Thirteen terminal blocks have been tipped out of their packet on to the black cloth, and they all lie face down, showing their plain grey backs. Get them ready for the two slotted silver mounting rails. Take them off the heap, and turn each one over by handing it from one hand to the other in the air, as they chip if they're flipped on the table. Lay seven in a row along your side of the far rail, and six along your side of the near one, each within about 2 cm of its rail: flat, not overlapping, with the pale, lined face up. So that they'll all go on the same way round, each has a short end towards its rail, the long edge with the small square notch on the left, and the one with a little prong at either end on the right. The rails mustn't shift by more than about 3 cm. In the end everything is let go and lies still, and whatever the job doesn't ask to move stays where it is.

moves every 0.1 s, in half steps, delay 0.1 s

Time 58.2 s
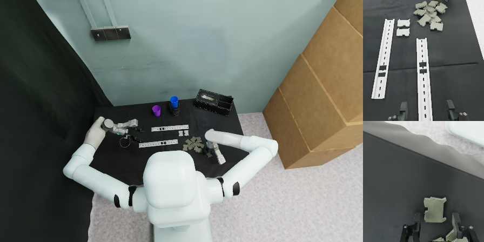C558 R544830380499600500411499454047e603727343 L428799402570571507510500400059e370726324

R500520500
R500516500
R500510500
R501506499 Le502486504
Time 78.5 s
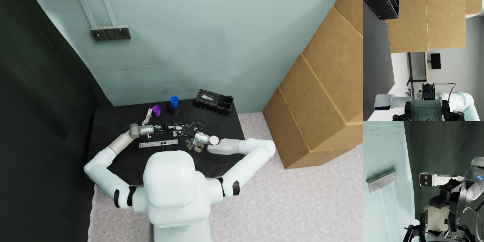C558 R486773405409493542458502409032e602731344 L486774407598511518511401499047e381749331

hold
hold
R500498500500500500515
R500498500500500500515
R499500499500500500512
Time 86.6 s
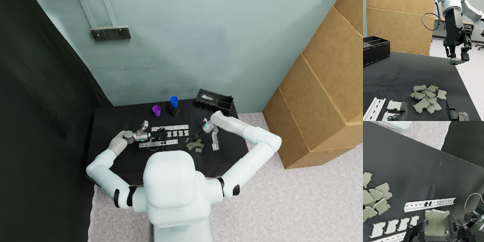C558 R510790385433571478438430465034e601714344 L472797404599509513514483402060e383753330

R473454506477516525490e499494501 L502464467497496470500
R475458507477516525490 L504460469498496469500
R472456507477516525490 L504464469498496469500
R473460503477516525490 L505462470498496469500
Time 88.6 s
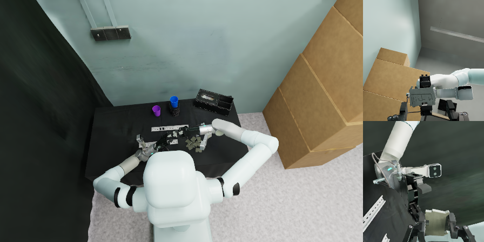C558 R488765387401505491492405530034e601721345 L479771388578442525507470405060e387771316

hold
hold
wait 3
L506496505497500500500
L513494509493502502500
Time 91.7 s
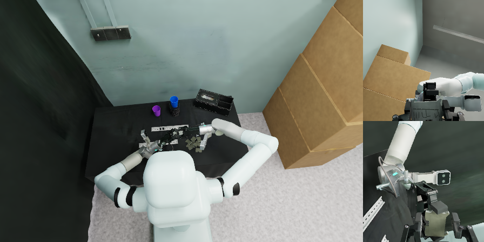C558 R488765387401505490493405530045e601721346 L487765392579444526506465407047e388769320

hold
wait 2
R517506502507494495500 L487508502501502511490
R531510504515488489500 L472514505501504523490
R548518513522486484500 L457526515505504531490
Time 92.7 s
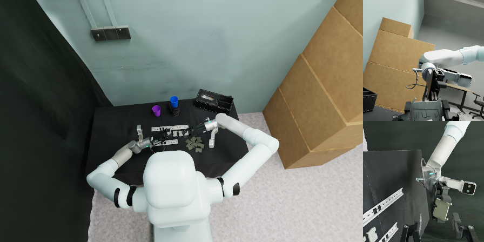C558 R501773389406525476473404505046e601722345 L477775397592467521510469405047e382761322

R535536512516490490500 L475536528504502522490
R543548509520484486500e489496512 L475548528503506527490
R536538511515488489500e488486513 L476538527501504523490
R535538512516488488500 L478536528503504524490
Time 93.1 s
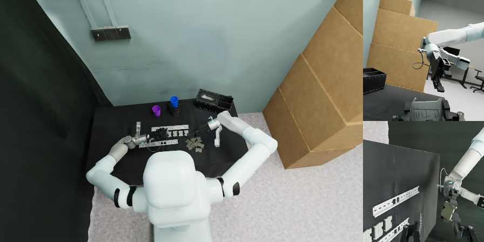C558 R509782390411536471465407490046e600723347 L471784402597483517513473405047e382758326

R543548511522484484500 L476548530505506528490
R533538511516488488500 L480536528503504521490
R532542507518488486500 L482540529504504522490
R539554508523484483500e485482514 L478552531503506530490
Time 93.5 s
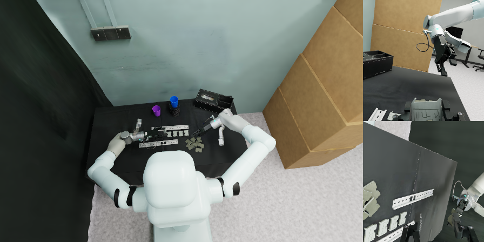C558 R517790392419549468458413474046e598722349 L467792407599500514514477404047e384756330

R529536507515488489500e487482512 L483536528503504521490
R527534508515486486500 L485532526504504522490
R532544509523482483500 L485546526505506531490
R533548508529480480500 L482546529504506535490
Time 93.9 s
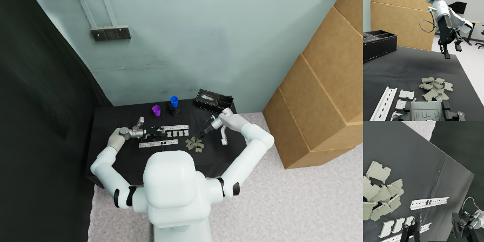C558 R522798394426559468454421461046e596720351 L464800412598515512514481403047e387754335

R532544507529478480500 L485544529504508535490
R526538504526478480500 L486540528505508537490
R520538504526478480500 L489534525506508535490
R516534503527478481500e508502494 L490530520505506534490
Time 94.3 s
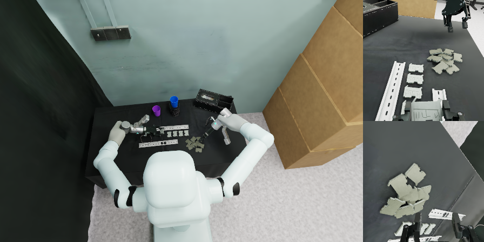C558 R530809396443577472450441437046e595718351 L460811418591542507513488402047e392749342

R514530502527478481500e511504491 L493530517504506535490
R510526501526480483500 L495526514504508535490
R507522498523480483500 L501520511505508531490
R504512498515486489500 L503510508504506520490
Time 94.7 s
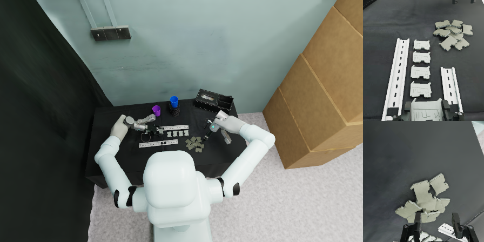C558 R534815397459589481454462420046e596718350 L457818421578563505512494401047e394745346

R501512499514488491500 L503510503503506518490
R504514501516488488500 L500514503501506523490
R503514497516486488500 L502512504503506524490
R501508496509492492500e508508494 L504504504504504514490
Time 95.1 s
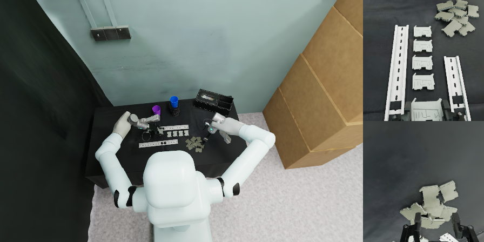C558 R535818397469594488459475412046e596717350 L457821422567574504509497400047e396741349

R500508497508492494500e508510494 L504506501502504513490
R499512499511490494500 L501512501501504517490
R497514495511490494500 L506510500502504515490
R497508495505496497500 L506504500502504507490
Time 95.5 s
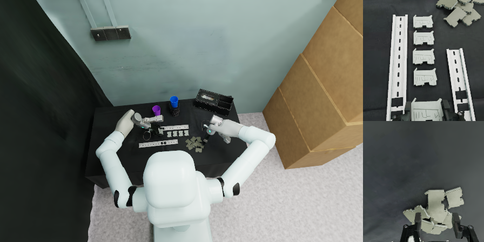C558 R535820398475597494464485408046e597718349 L457823423559581504508499400047e397739350

R498504496
hold
hold
hold
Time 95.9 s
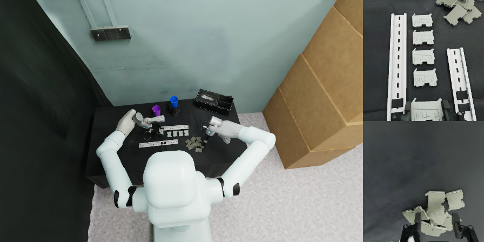C558 R535821397476597495465487407046e597718349 L457823423558582504507500400047e398739351

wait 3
R497518497 L507512501
R493536496 L514524502
R493544493497498500500 L518538500499498501490
R493544493 L517544499
R494536495 L510538498
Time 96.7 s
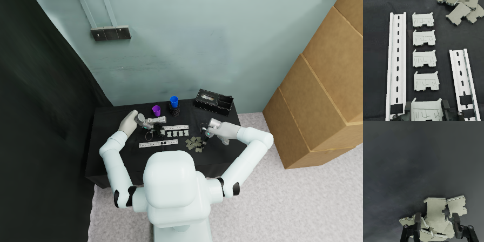C558 R534827397475597495465486407046e596721351 L460828424557582504507500400047e401741352

R494528495 L504530498
R496518499 L500522500
R494514500 L500518500
R497510500 L499512499
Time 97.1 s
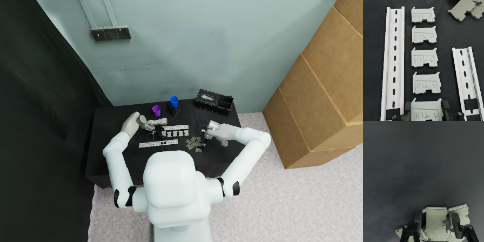C558 R533832396476597494465486407046e594723352 L461833424557582504507500400047e404744353

R497506500 L499508499
R499502501500500500477 L500506500500498500514
R499500501500500500477 L500504500500498500507
R499500501500500500483 L500502497500500500505
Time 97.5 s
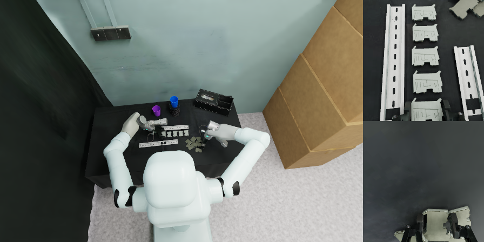C558 R533833396476597494465486407035e594724353 L461834424557582504507500400051e405745353

R500500500500500500494
R500500500500500500494
R500500500500500500494
R500484500500500500504 L501486499
R500468500 L500470497
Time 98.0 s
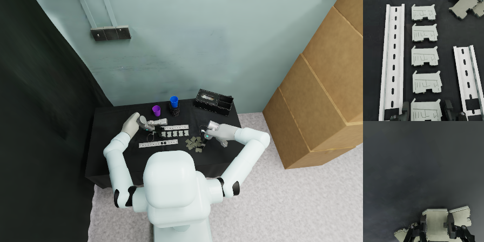C558 R533833396476597494465486407030e594723352 L461834423557582504507500400054e404744352

R495450503505502510500 L500452497493494493500
R489442506511502521500 L501446496487488488500
R486442507514504526500 L502446494479484484506
R483444507516504527500 L504446490475484480506
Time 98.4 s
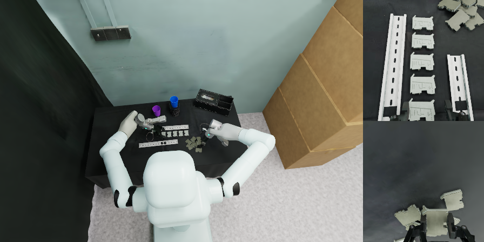C558 R531824396467594499466487407030e599721347 L461826421561579501512491401055e401742352

R478444504516504527500 L502446491473482479505
R475444504516504527500 L498448493472480480500
R472446505515504529500 L499448492472480480500
R472448505515504529500 L501450490475480480500
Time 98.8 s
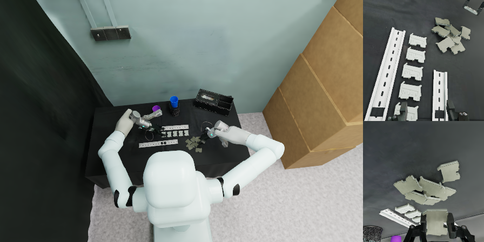C558 R526813398449586510466490407030e607721338 L462815419572569494522469408060e399741351

R470452503516504527500 L501450487475480480500
R467454501516504527500 L505450483472482480500
R465456501513502528500 L505450483472482480500
R466456502513502528500 L506452484473482479500
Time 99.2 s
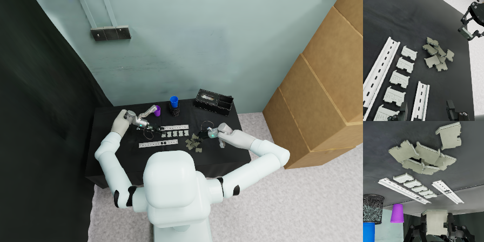C558 R519803399433572520465494407030e611723331 L463805416582557492529448419060e395741348

R465458504513504528500 L506452481473482479500
R465460501513504528500 L506452481472482478500
R462462501513502528500 L506452481473482479500
R462462501513504528500 L506454481472480480500
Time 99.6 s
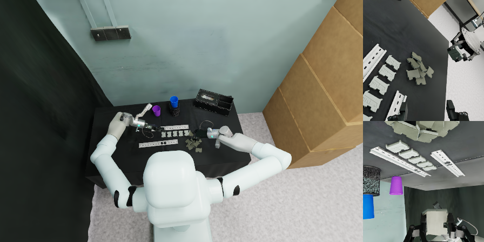C558 R511794400421554528464496407030e613725327 L464795412590542494529429436060e389741344

R459464501514504526500 L509452481472482480500
R457466500514502526500 L510454480473482479500e468502469
R456466501513502528500 L512454481473482479500
R456468501513502528500 L510458477472482480500
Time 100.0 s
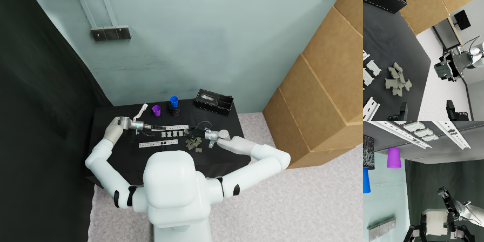C558 R503785401413534536462499407030e612727328 L467785409596528500525414456060e383743338

R455470503513502528500 L514456478472482480500
R455472503513502528500 L517458478472484480500
R459480504510502522500e483530525 L519464482476486482500
R466488502508500515500e484528521 L518474486482490487500
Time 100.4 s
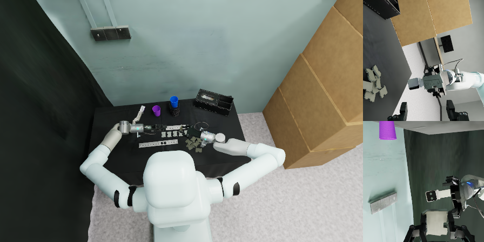C558 R494778403409512540460501408030e610730333 L470777406598515509517404477060e378744331

R475490502507500514500 L514482491487492491500
R480494501506500511500 L512484495491492492500
R487498502503500505500 L507490495494496495500
R489498504503502505500 L508494497494498495500
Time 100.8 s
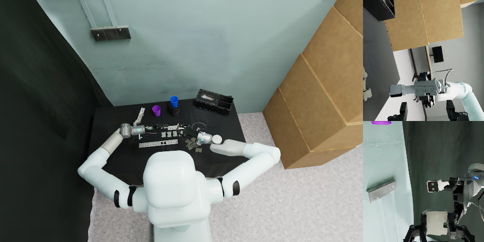C558 R489776403409502540460502409030e607734337 L473773404599509514511402487060e376745328

R488494505505502510500 L511494499491496495500
R486498501505500510500 L515496498491494495500e499496499
R486500504505500510500 L515496498493494493500
R487500502503500508500 L511496499494496495500
